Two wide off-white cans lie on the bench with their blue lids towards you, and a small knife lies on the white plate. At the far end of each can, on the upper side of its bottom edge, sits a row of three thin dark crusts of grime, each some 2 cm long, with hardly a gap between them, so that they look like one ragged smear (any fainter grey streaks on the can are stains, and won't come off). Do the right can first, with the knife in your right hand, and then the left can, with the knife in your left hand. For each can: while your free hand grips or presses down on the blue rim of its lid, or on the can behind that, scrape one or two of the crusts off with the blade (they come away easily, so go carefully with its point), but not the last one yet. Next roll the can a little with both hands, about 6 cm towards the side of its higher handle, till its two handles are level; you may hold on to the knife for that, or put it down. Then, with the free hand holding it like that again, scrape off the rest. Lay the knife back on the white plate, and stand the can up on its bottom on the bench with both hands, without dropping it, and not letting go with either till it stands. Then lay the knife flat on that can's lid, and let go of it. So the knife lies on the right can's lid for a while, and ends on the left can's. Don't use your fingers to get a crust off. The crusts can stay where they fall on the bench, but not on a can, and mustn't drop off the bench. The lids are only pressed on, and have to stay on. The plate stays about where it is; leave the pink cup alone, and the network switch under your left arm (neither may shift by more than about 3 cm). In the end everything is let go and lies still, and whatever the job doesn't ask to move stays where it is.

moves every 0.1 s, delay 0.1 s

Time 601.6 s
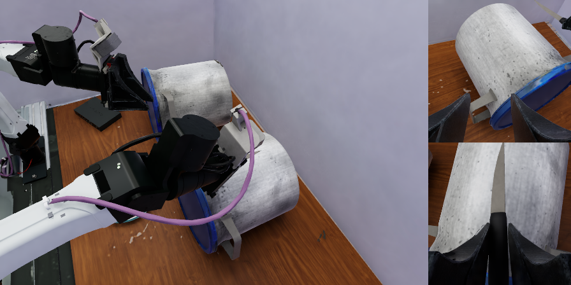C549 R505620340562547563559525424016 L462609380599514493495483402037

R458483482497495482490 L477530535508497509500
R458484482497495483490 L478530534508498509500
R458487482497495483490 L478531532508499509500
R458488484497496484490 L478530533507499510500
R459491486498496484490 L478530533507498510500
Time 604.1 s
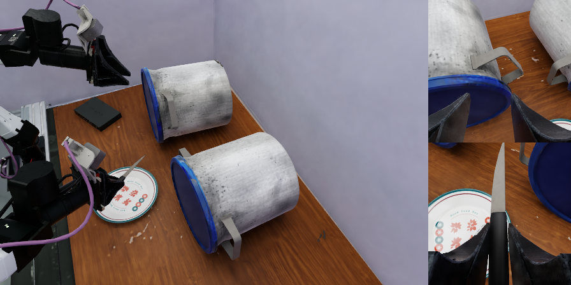C549 R440650352553530579583499445016 L442616412597524510510500401037

R489523530504500501490 L500497501
R488521531505499501490 L500496501
R488524529505499501490 L500496501
R489525527505499501490 L500496501
R489525524504500501490 L500497501
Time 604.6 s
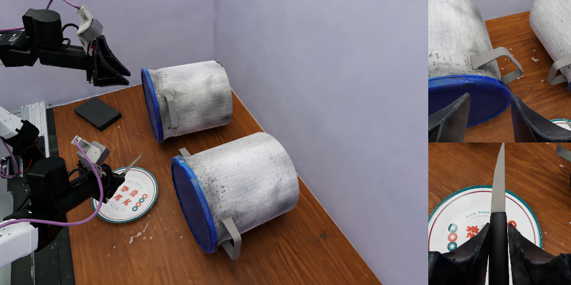C549 R435663364549533581586499448016 L442616412597524510510500401037

R491530519504500500490 L500497501
R493533515504500500490 L500497501
R495533512504500500490 L500497500
R498533506503501500490 L500497500
R500531502504502500490 L500497500
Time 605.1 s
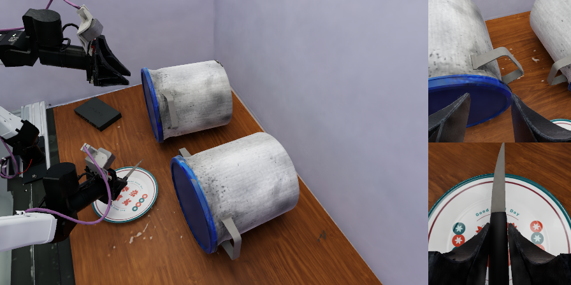C549 R432679370547535581587499451016 L442616412596524510510500401037

R500524499504502500490 L500497500
R500520498503502500490 L500497500
R500510499503502500490 L500497500
R500504501503502500490 L500497500
R500501499503502500490 L500497500
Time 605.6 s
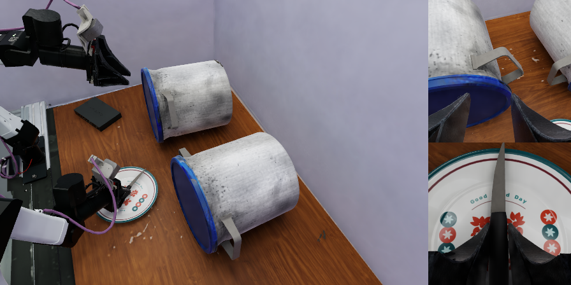C549 R432690371547536581587499451016 L442616412596524510510500401037

R500500498 L500497500
R500499497502501500523 L500497500
R500500497501501500523 L500497500
R500501496500501500521 L500497500
R500503495 L500497500
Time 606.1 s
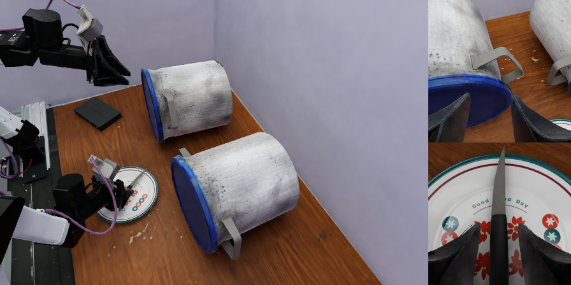C549 R432690372547534582587500450037 L442616412596524510511500401037

R499503495 L500497500
R499502496
hold
R499496500
R499494500
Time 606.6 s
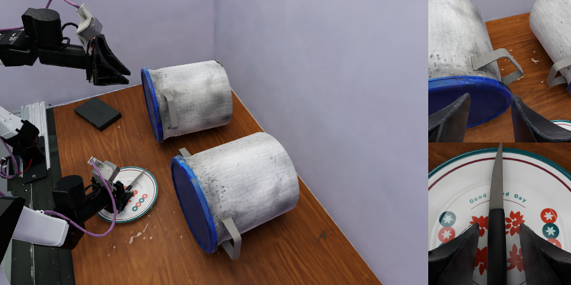C549 R432691370547534581586499450038 L442616412597524510511500401037

R500487495499501500500
R500481491497501500500
R503469483
R507464477498501499500
R510467472497500499500
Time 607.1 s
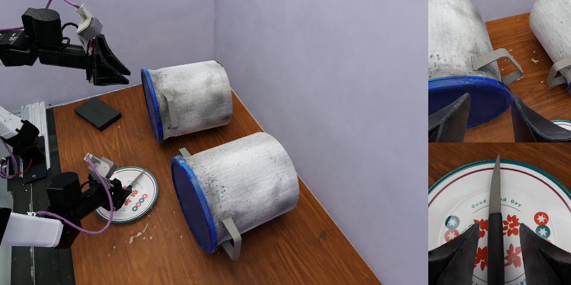C549 R432683369548533581586500449038 L442616412597524510511500401037

R516476467496501499500 L500500500
R522483465495501498500 L501500500
R524487463495501498500
R524488464495500498500 L503503498500499498500
R524486465496500498500 L506506496499498498500
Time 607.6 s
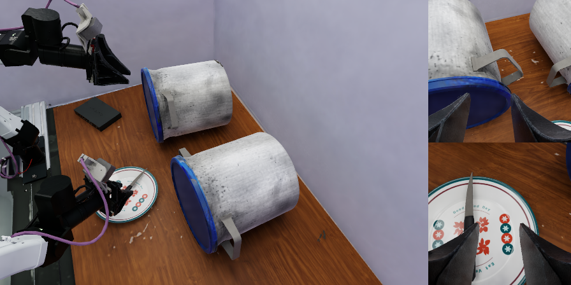C549 R439669358553528580583502445038 L442615412597523510511500401037

R523486466497499498500 L508509493499497497500
R522487467497498498500 L511520488498496498500
R521487468497498498500 L514532481497496498500
R520487469497498498500 L516539478497495499500
R521489470496497498500 L518542475497495498500
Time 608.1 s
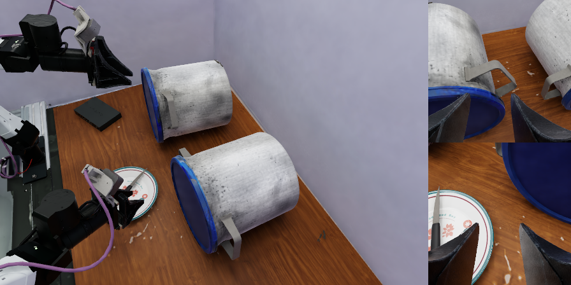C549 R451659345559522578579502439038 L445615408598516512513498401037

R522492471496497498500 L519543473497494497500
R522495472496497498500 L518544472497494497500
R524500475495497498500 L517544472497494496500
R526502477496496498500 L516542472497493496500
R528504478496496498500 L515542472497494496500
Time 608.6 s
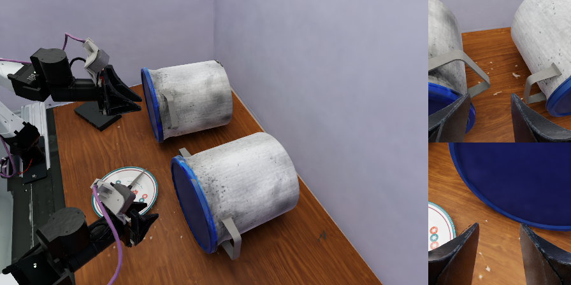C549 R463653333564519574576501435038 L451627396598511514515494401037

R529504478496496498500 L514542472497494497500
R530501480497496496500 L512543474498495497500
R532495481498496494500 L511544475498495498500
R533491481499497493500 L509547478499496499500
R535489480499497492500 L508548480500497500500
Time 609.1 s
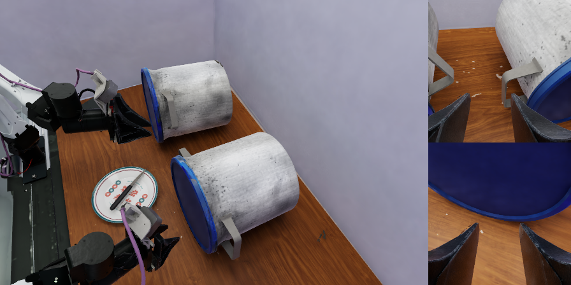C549 R476659321568524570572499430038 L457639384598506517518490402037

R536485480500497491500 L506549483
R538483480500498491500 L504550488501498502500
R537483481500498491500 L502549492501499503500
R533483484499498491500 L500546495501499504500
R529483487499497492500 L499542497501500504500
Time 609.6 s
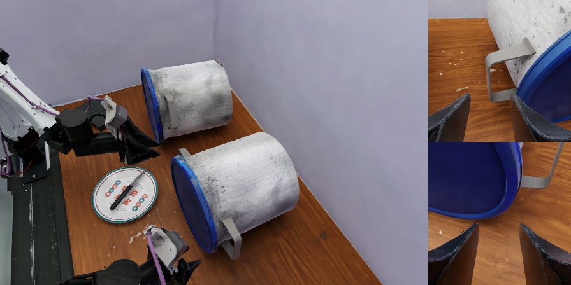C549 R489662310572525565568498426038 L462652379598505519519489402037

R524483490499497492500 L498538497502500504500
R521483492499497493500 L497536497502500504500
R518485494500497493500 L496534498502500505500
R516485495500497494500 L495532498502500505500
R515485496500497494500 L494531499503500506500
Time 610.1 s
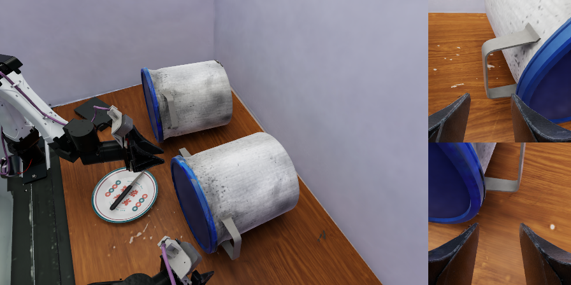C549 R495662305573524564566496425038 L464658378598504519520488403037

R515485496499497494500 L493532499503500506500
R514484497499497493500 L493532499503500506500
R510486498499497494500 L493528499503500506500
R506488499499497496500 L493524499503500506500
R505487500500497496500 L492522499503500506500
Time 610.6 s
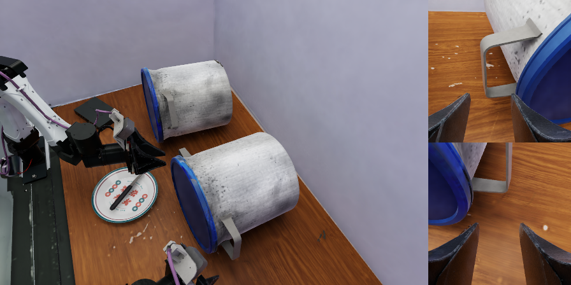C549 R498663303574524563566496425038 L465660377598503519520488403037

R505488500500497496500 L492522499503501506500
R505488500500497496500 L492523499503501506500
R505488500500497496500 L492523499503501506500
R505488500500497496500 L492523499503501506500
R505488500499497496500 L492523499503501507500
R505488500499497496500 L493522499503501506500
R504490501499498497500 L495517498502500505500
R501496501 L497512499502500504500
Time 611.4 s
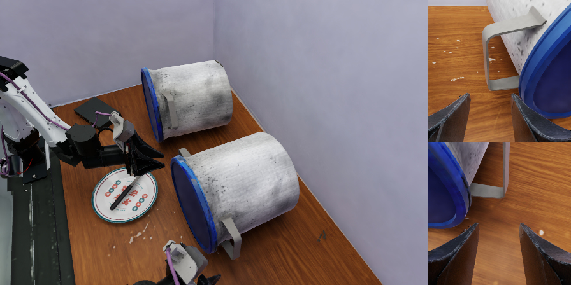C549 R499660303573522564567494426038 L463663377598506519520489403037

L498506500
R499503500 L499502502
R499503500 L499501502
R499502500 L500501502
hold
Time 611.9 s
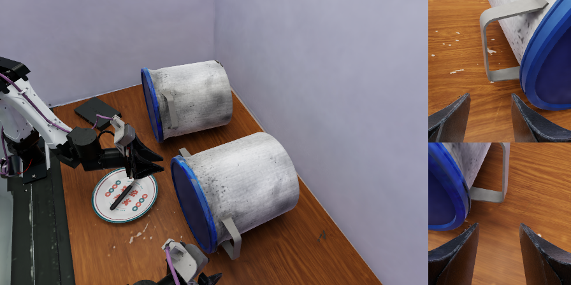C549 R499659303573521565568493427038 L463665377598508519519491402037

hold
L500498501
L500498501
L500498501
L500498500
L500498501
L500498500
L500498500
L500498500
L500498500
L500498500
R513494507503503495494 L511500505500497499494
R525489514506506490494 L522501510500495498494
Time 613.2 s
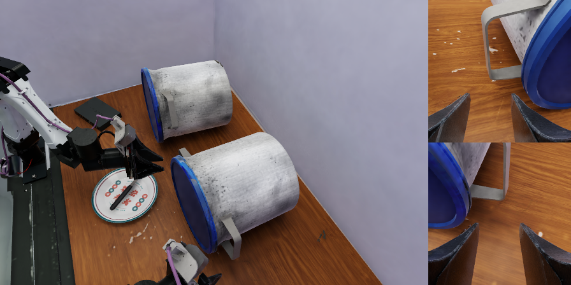C549 R499660303573522565567493426038 L462666377598509519520492402037

R532487517508507488495 L527502512500493498500
R533492521508507489500 L535502513500492497500
R530493519508508490500 L534499513499492497500
R525491516507507491500 L530497510499493497500
R521493514505508493500 L526497508499492497500
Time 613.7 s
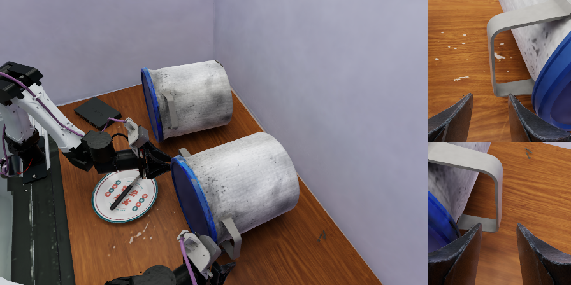C549 R508660310578513561563492422033 L471668380596509526527492404032

R518494510504508494500 L523498506500492498500
R517496509504508495500 L521500505500492500500
R514500507503508497483 L518501505500492501483
R512503505502508499483 L515501506500492501483
R510502505502507499487 L513502505500493501487
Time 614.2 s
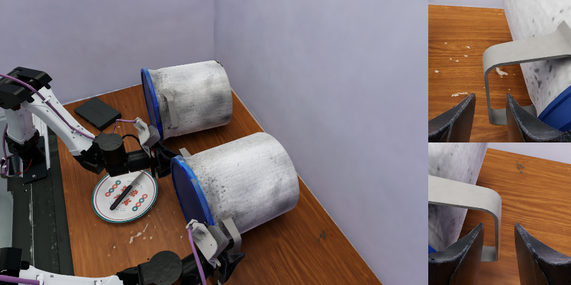C549 R514659313583508556556491418023 L477667381594507534534491407022

R507500503502505499500 L510501504500495500500
R503501501502504499500 L507498503499497499500
R501501499501503499500 L506494502
L506494501
L506495501
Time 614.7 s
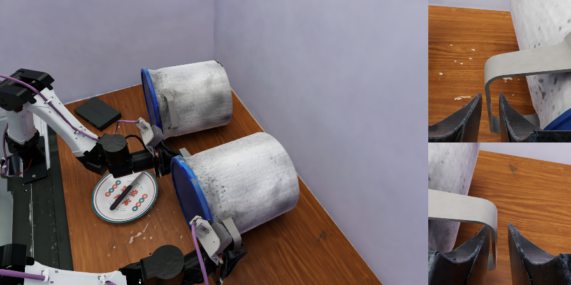C549 R516659314586507551552490415016 L479667383592507538538492408015

R499501502 L507494501
R499501502 L507494500
R499501502 L507494500
R499503501 L507494500
R499505500 L506495501
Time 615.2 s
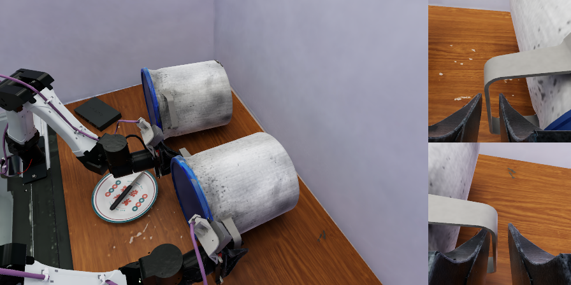C549 R516658314586505551551490415016 L479666382592506538539491408015

R498506500 L503500501
R498506500 L501504502
R498505500 L500505501
R498505499 L500504500
R498505499 L500503500
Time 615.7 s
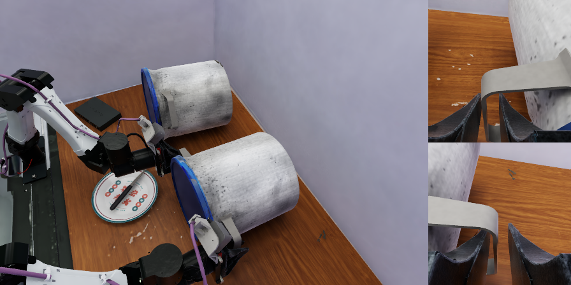C549 R517658314586505551551490414016 L480665383592506539539490408015

R498505499
R498504499
R499503500
hold
hold
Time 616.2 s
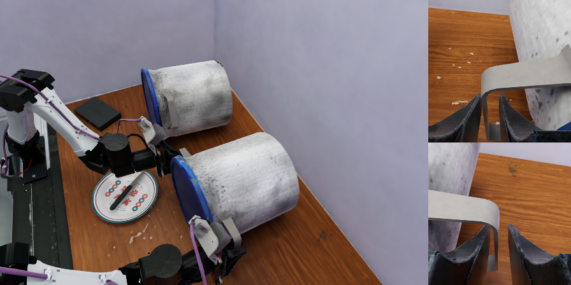C549 R516659314586506551551490415016 L480666383592506539539490408015

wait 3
R500500500500500500484 L500499500500500500485
R500500500500500500484 L500499500500500500485
R500500500500500500491 L500499500500500500491
L501499498
L501499498
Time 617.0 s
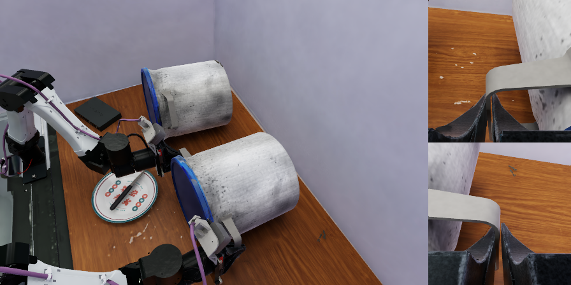C549 R516659314586506550551490414003 L480666383592506540540490409003

hold
R500496500 L501496499
R501492501 L501492499499501499498
R502479502502499497498 L503480500497501497498
R504466504503499495498 L505468500495501494498
R504456504503500494498 L505459498493501494498
R505447503504500494498 L504450497492502493498
R498443499503502498498 L496443492491503497498
R490440495502502501498 L489437487490505500498
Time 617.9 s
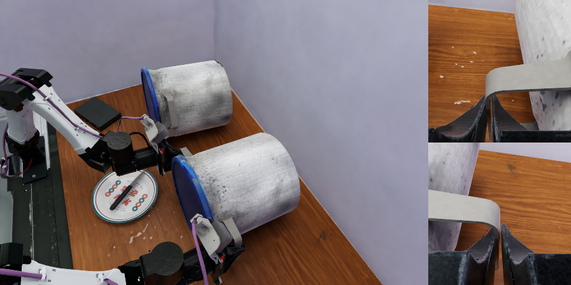C549 R516659314587509549550491414003 L481665383591510540541490409003

R478444488502504505498 L480434483490506502498
R470449483502504506498 L473433482491506502498
R472454483502504505498 L474436484492504500498
R470456482503504503498 L473437483493504499498
R468457480503505502498 L473437483493504498498
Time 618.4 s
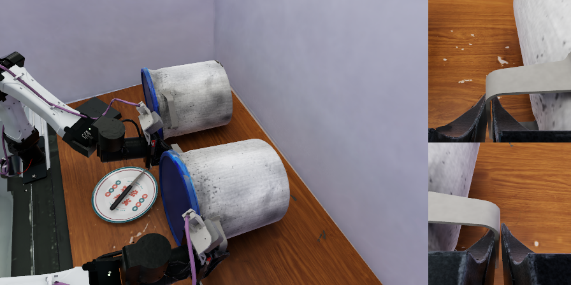C549 R506654308586526544547495412003 L473658379590527534537493407003

R471458482504505500498 L475439484494503496498
R468457480504505499498 L473439483494504496498
R468456480505505498498 L473439483494504496498
R472456482505504497498 L476441485495503495498
R470455481505504496498 L475442484494504495498
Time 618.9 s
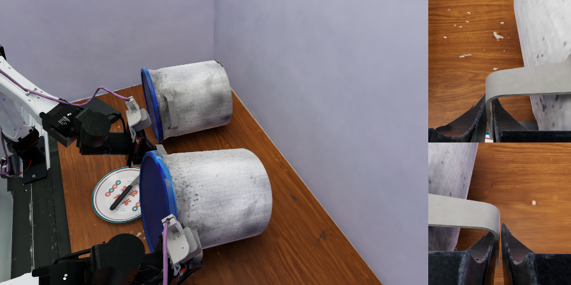C549 R492652301584539538542499409003 L463653374588539528533495406003

R470454480505504495498 L474443483494503495498
R472454482505503494498 L476445484494503494498
R470454481504503495498 L474447483494503495498
R469455481503502495498 L474449483493503496498
R471455483502501495498 L475450485493502496498
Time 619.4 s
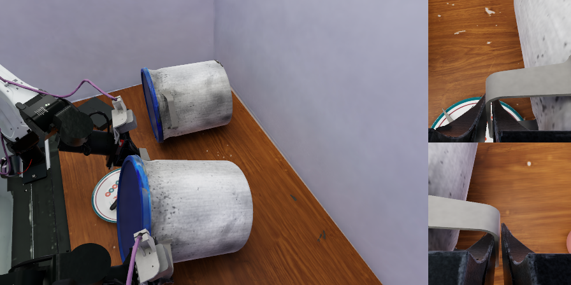C549 R478650293582548533536502407003 L453649367585548523527498404003

R469455482501501496498 L474458482493503498498
R467455482500500496498 L474465481493503500498
R469456485500499496498 L476469482494502501498
R467462483499499501498 L473470479494503504498
R465468482498498506498 L470472478495504507498
